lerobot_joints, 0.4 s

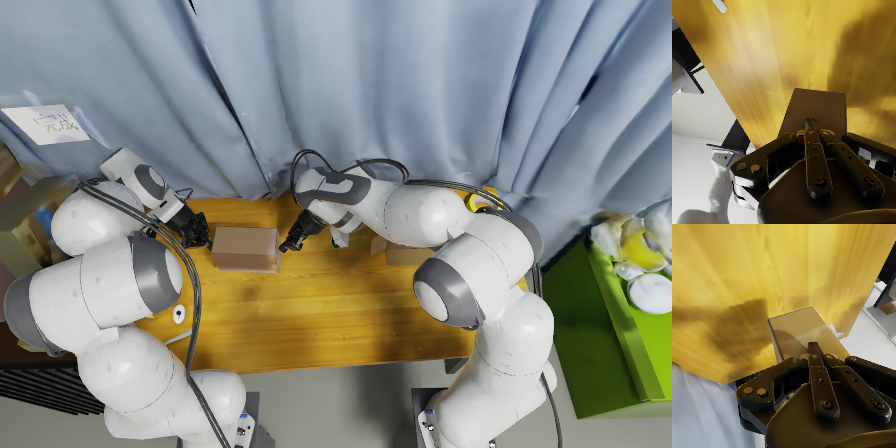R joints 28 16 7 -121 59 134 -88, 426 139 177, -22 64 -73, -93 10 36, 0. L joints 6 4 12 -130 -25 108 122, 429 340 187, -23 -48 -85, 97 -9 -21, 0. Camera -134 10 1202, 53 -2 -85, -2 -100 0
{"right_j1.pos": 27.8, "right_j2.pos": 16.4, "right_j3.pos": 7.3, "right_j4.pos": -121.2, "right_j5.pos": 59.5, "right_j6.pos": 134.0, "right_j7.pos": -87.6, "right_grip.pos": 0, "left_j1.pos": 5.5, "left_j2.pos": 3.8, "left_j3.pos": 11.9, "left_j4.pos": -129.7, "left_j5.pos": -24.9, "left_j6.pos": 107.7, "left_j7.pos": 121.5, "left_grip.pos": 0}

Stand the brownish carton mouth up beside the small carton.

{"right_j1.pos": 20.5, "right_j2.pos": 8.2, "right_j3.pos": 5.7, "right_j4.pos": -123.5, "right_j5.pos": 70.0, "right_j6.pos": 110.5, "right_j7.pos": -78.4, "right_grip.pos": 0, "left_j1.pos": 6.9, "left_j2.pos": 8.7, "left_j3.pos": 12.4, "left_j4.pos": -113.2, "left_j5.pos": -29.2, "left_j6.pos": 75.7, "left_j7.pos": 105.2, "left_grip.pos": 0}
